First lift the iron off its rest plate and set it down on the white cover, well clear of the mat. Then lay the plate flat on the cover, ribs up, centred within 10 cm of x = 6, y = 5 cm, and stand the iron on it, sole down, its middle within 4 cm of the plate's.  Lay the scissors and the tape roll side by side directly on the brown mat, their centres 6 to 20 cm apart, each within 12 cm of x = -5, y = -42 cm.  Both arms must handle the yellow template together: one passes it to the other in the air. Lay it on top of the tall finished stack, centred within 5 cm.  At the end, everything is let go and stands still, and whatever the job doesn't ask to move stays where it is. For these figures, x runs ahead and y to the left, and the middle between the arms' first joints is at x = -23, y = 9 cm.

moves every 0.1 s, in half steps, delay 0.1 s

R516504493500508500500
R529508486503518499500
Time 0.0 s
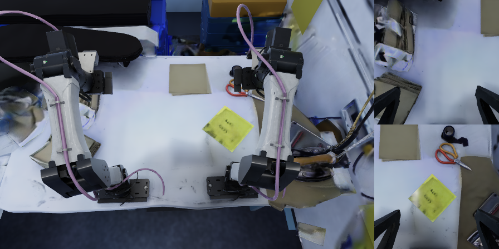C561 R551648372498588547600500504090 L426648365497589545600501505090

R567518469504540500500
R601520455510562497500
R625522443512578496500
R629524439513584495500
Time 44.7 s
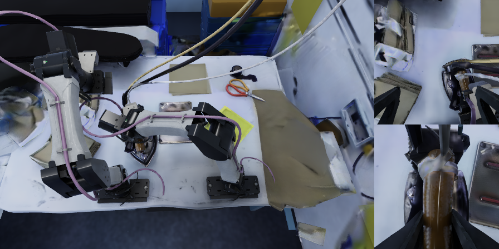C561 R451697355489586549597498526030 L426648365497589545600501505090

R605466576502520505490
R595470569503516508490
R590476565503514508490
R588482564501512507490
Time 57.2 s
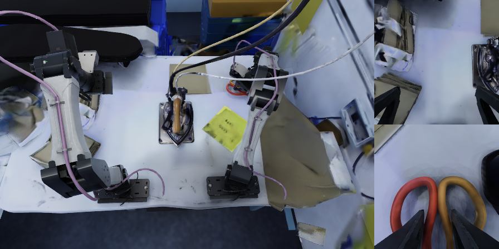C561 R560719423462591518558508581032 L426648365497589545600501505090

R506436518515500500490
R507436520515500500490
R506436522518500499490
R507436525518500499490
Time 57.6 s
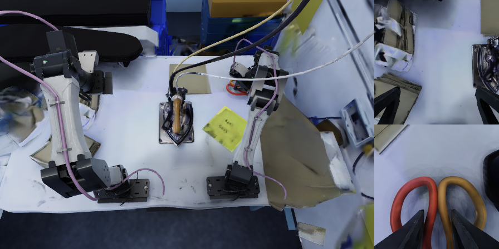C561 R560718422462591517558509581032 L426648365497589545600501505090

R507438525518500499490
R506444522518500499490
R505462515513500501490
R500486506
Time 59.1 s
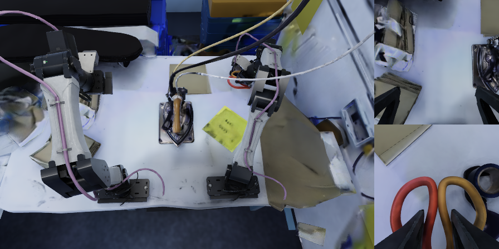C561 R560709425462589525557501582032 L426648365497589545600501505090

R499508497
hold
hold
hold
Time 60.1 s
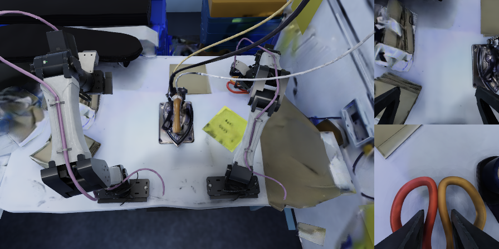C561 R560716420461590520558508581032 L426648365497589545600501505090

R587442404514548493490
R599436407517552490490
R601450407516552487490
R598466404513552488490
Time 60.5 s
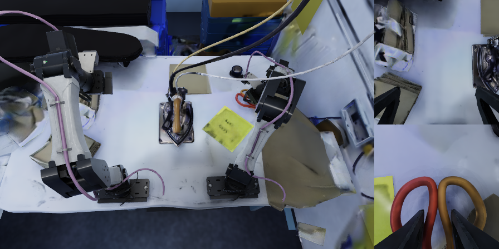C561 R568714403464590525573510568032 L426648365497589545600501505090

R597474397509552489490
R598474393507552488490
R601472392507552488490
R598474389505550487490
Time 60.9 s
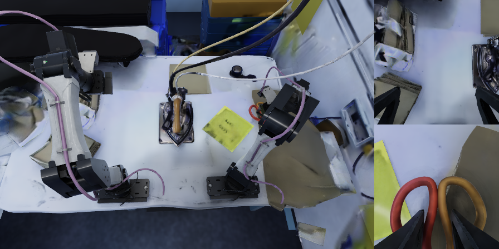C561 R581713384473589536589509546032 L426648365497589545600501505090

R591480388503548488490
R585484392502546490490
R559500429502530490490
R537516463502516490490
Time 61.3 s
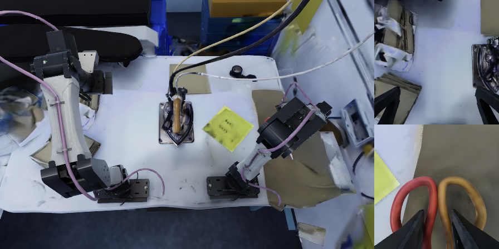C561 R597712364487589543598507516032 L426648365497589545600501505090

R518530492500504489490
R513536501502500490490
R514540502499500491490
R514538503499500491490
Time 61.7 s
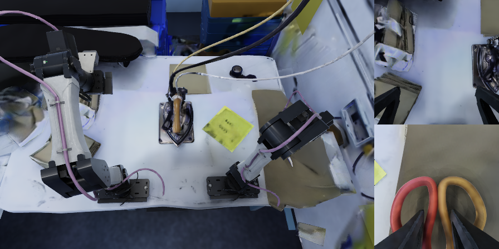C561 R598717360490589544599506511032 L426648365497589545600501505090

R516526504499500491490
R516516504499500491490
R514508503499500491490
R511504500499500493490
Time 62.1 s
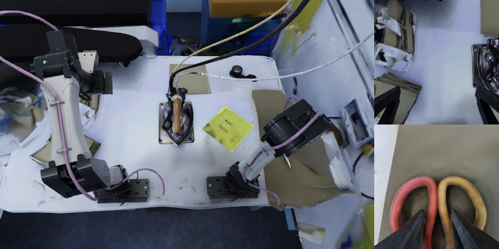C561 R599721361490589545599505511032 L426648365497589545600501505090

R507504499
R507502499
R507502499
R507502499
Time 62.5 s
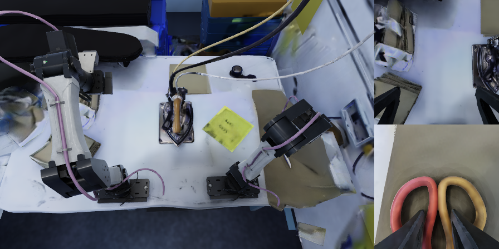C561 R599721361491589545599504511032 L426648365497589545600501505090

R505502498497500497517
R503502499499500497517
R503500499499500497516
hold
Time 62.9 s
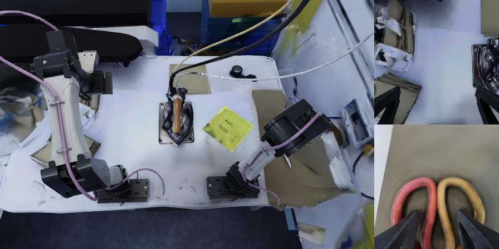C561 R600722361493589545599503511047 L426648365497589545600501505090

hold
hold
hold
hold
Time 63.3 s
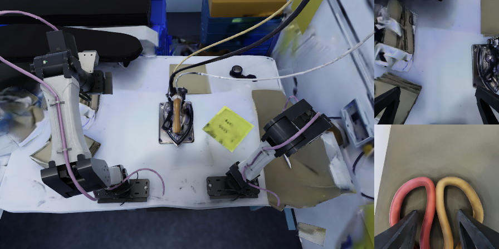C561 R600722361493589544599502511048 L426648365497589545600501505090

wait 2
R498484499
R498470499
R498432504
R501396509
R488394549503504499500
R468414578502508501500
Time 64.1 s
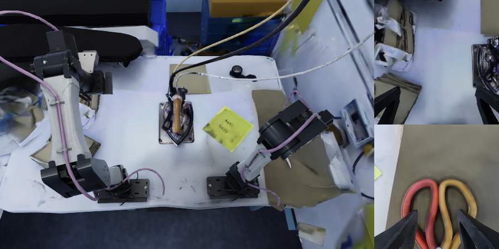C561 R600713362494589544599501512048 L426648365497589545600501505090

R438452613501516507509
R432474628501524509509
R442476645503532503510
R457476657506538500505
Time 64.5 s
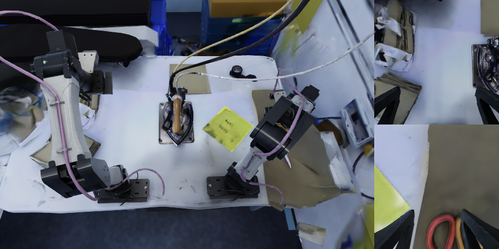C561 R587706379492590544599502514057 L426648365497589545600501505090

R463480664507540499508
R465480665509542499505
R465478665509540499508
R462476666512540498505
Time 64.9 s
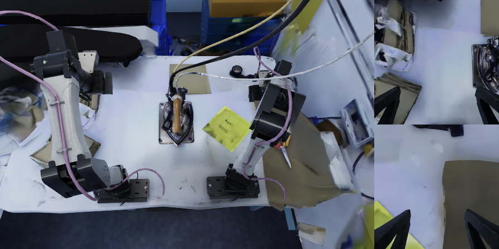C561 R577705400495590544600502506065 L426648365497589545600501505090

R460478665512538498508
R457482662509538499506
R460486646506536500507
R465490626504534502500
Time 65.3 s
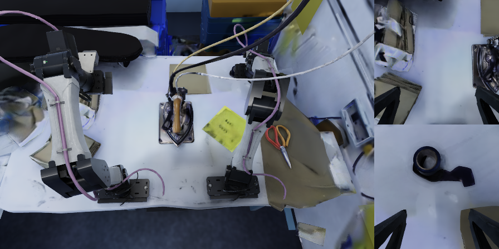C561 R565702431502587549600501493076 L426648365497589545600501505090

R480494585500528500500
R492500555497524501500
R508504523497518501500
R513504510498514499500
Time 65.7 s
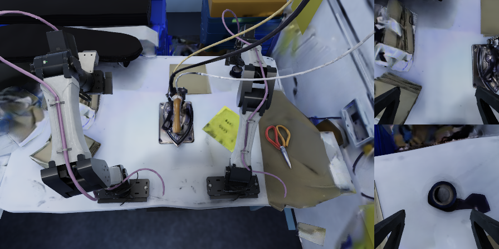C561 R559700446506586550599502485078 L426648365497589545600501505090

R514506503498510499500
R512502507501508498500
R511500511503508499500
R512500513503508499500
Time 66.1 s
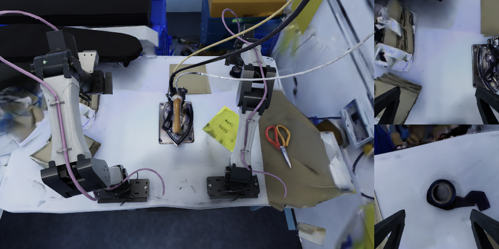C561 R559701446507588548598501482078 L426648365497589545600501505090

R510500513503506499500
R508500508
R506500502
R504498502
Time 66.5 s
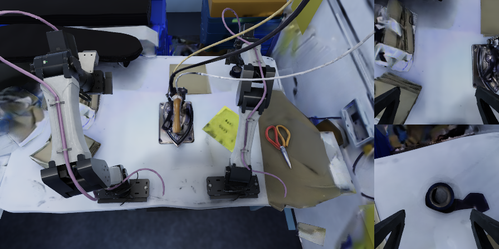C561 R560701447509587548598501479078 L426648365497589545600501505090

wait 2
R504510506
R504520510
R508552523
R512574535
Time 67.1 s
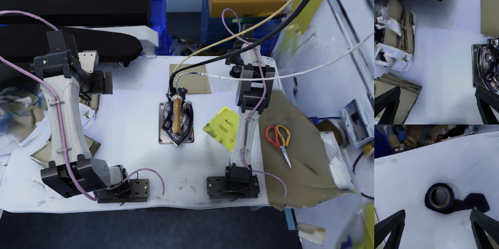C561 R561703448509587548598501479078 L426648365497589545600501505090

R512582535
R510576528
R509552519506498500500
R508536516509498499500
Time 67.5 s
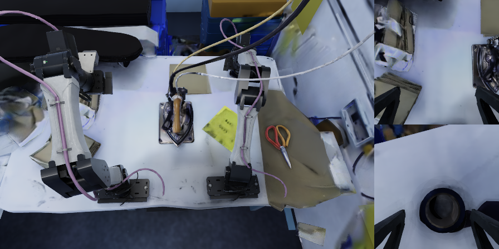C561 R561717451509589546598501479078 L426648365497589545600501505090

R507526509506498500500
R503528503
R503526499
R502522494
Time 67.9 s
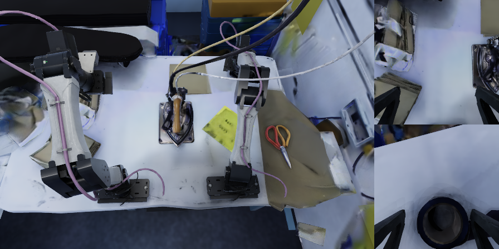C561 R562719453510587549598501479078 L426648365497589545600501505090

R502518494
R501516492
R502514494
R503516493
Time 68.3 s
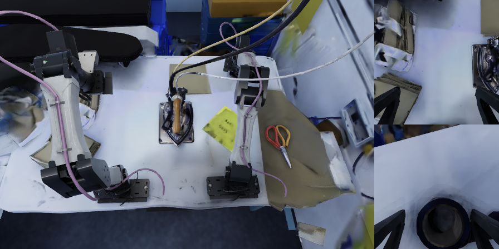C561 R562720454510587549598501479078 L426648365497589545600501505090

R502512494
R500508496
hold
R496500500
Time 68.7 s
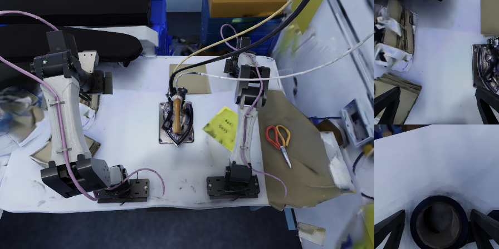C561 R563721453510587548598501479078 L426648365497589545600501505090

hold
hold
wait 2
R500500500500500500495
R500500500500500500495
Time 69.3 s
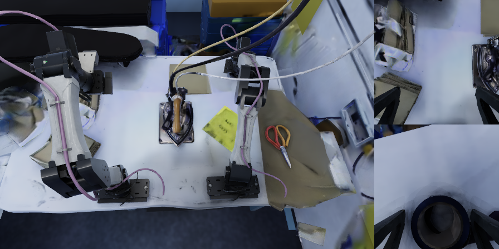C561 R562722453509587548598501479078 L426648365497589545600501505090

R498500499500500500490
R498498499500500500490
R500498500500500500490
R499498502503500499490
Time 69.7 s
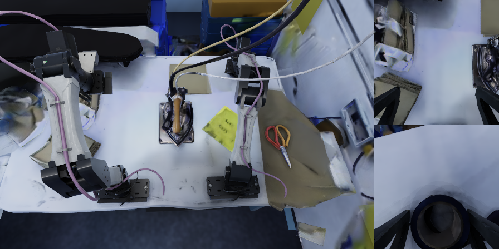C561 R562722453509587548598501480065 L426648365497589545600501505090

R499498502503500499490
R500498500500500500490
R502498496498500499490
R500498496497500501490
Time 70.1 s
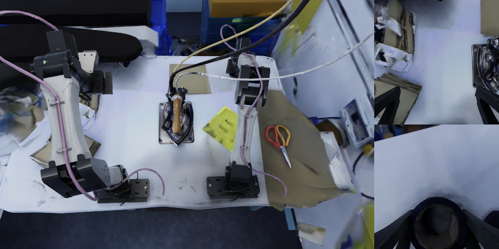C561 R563722453509586550598501479056 L426648365497589545600501505090

R498498495497500501495
R500498496497500501495
R500488496497500501495
R500478496498500499505
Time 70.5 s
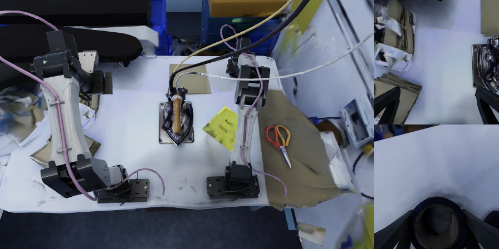C561 R563722453509586550598501479055 L426648365497589545600501505090

R497448497
R499418497
R514400482502506501500
R529388473507510499500
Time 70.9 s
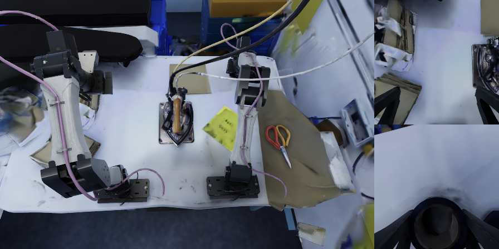C561 R562720451509589545598501479055 L426648365497589545600501505090

R553400440510522497500
R580426410510534497500
R600456388510542497500
R609464393513546495500
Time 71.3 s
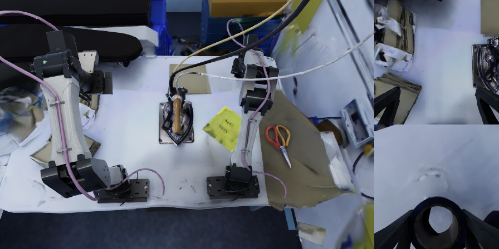C561 R568711438511590542596501472055 L426648365497589545600501505090

R608462402518546494500
R606454410521546491500
R606450412522546489500
R606452410520546489500
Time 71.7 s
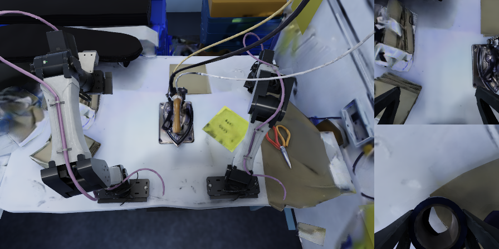C561 R583712416520591536587500451055 L426648365497589545600501505090

R606458405517544490500
R607462399515544489500
R607466397513544488500
R606468394513544488500
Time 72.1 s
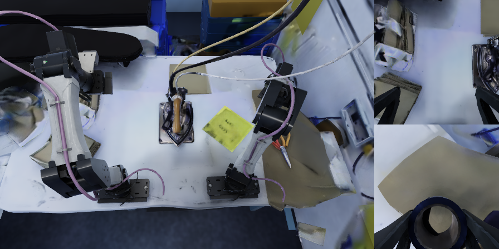C561 R599711398529590532574500433055 L426648365497589545600501505090

R606468394513542488500
R603470391512542487500
R603470391509542489500
R602472393509540489500
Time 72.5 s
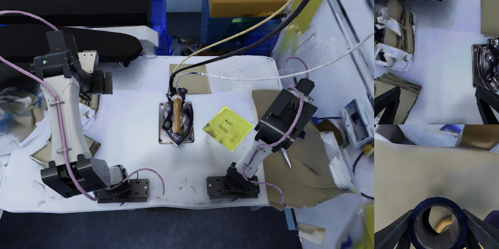C561 R612710380535590526559500419055 L426648365497589545600501505090

R591478405507534488500
R578488415507528488500
R551502456507516488500
R531514487507506488500
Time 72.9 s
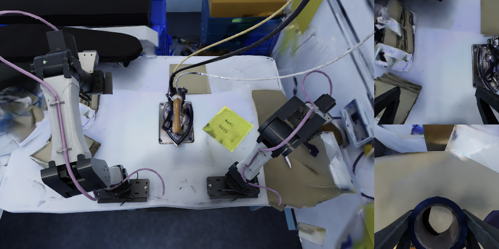C561 R627711360541589518539500408055 L426648365497589545600501505090

R520524508507500488500
R519534512506498490500
R517538511506500492500
R519532512506500492500
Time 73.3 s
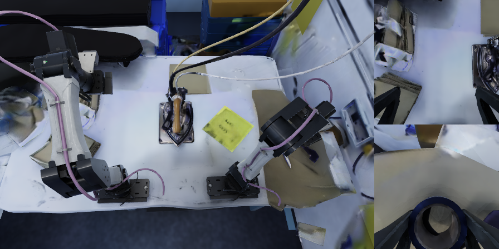C561 R628716358542589517537500407055 L426648365497589545600501505090

R520518515506500490500
R521508513506500490500
R517500511506500492500
R516498509506500492500
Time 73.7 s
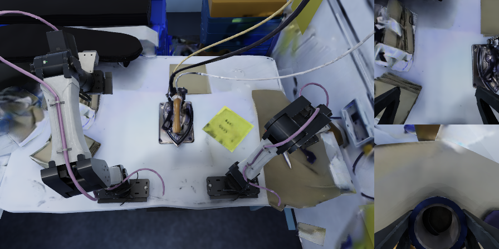C561 R629721358543589518537501407055 L426648365497589545600501505090

R514496508503500493500
R512498507502500494500
R510498506502500494500
R512498507502500494500
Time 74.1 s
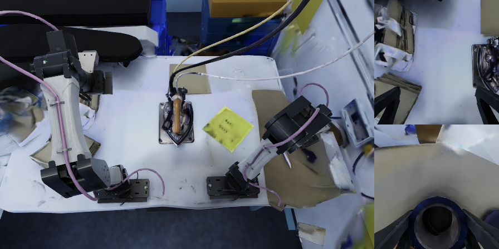C561 R629721359544588519537501407055 L426648365497589545600501505090

R510496506502500494525
R509496504502500496525
R506498502502500496516
hold
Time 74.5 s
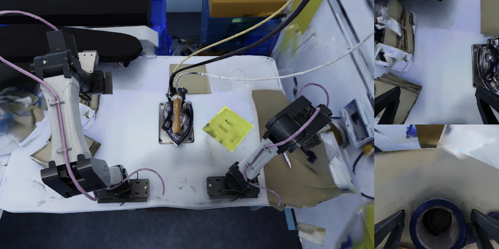C561 R630720359545587520538502407079 L426648365497589545600501505090

hold
R499502497
R497504497
R497504497
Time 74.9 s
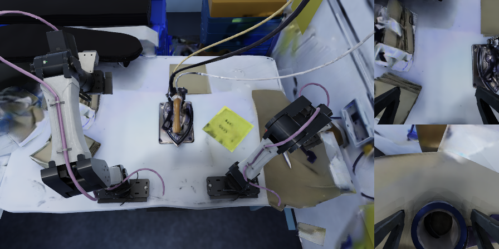C561 R631720360546586521538502407079 L426648365497589545600501505090

R497502497
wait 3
R499488497
R499474497
R498440499
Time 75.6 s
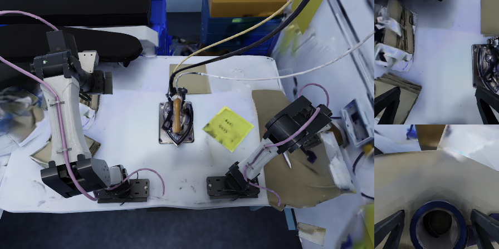C561 R630720360546587520538501407079 L426648365497589545600501505090

R499402502
R475384513500496500500
R446390521499492502500
R390434526493486512490
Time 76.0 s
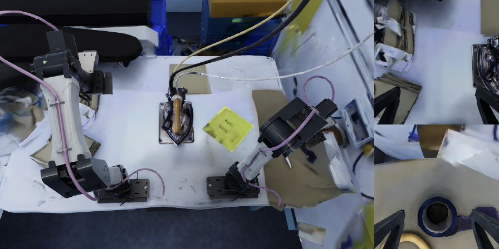C561 R630712359546587519538501407079 L426648365497589545600501505090

R353468526488484519490
R335486523485484522488
R330492514485486522493
R333492511485488522490
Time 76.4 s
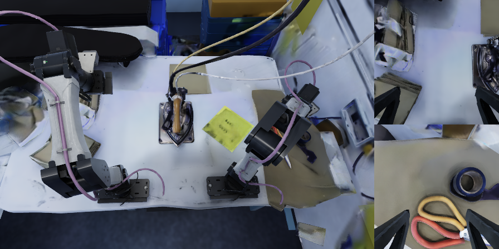C561 R607704368537590522551499414066 L426648365497589545600501505090

R338490509485490520493
R340488510483490519490
R343488509483492519493
R346482512486492518489
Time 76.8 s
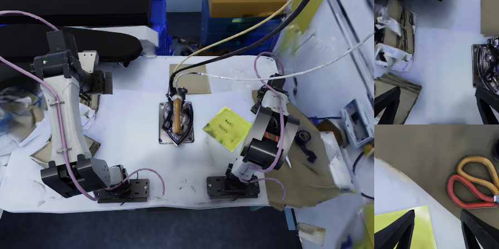C561 R583704372527594519561498421055 L426648365497589545600501505090

R350476518489494517492
R349478520487494516490
R348486517483494519493
R362488515483496519492
